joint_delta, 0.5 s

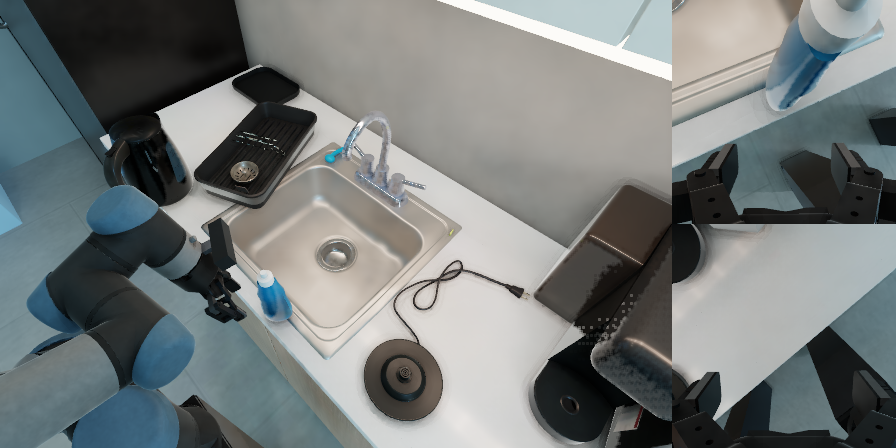R joints -204 -117 113 -87 -91 17, 327 -253 304, -1 -1 -100, -66 -75 1, 85. L joints -170 -127 152 -127 -106 32, 229 358 108, 24 -24 -94, -41 -90 13, 60. Camera 150 -7 746, 43 45 -79, 71 -70 -1

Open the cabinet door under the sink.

L672768400653371283501
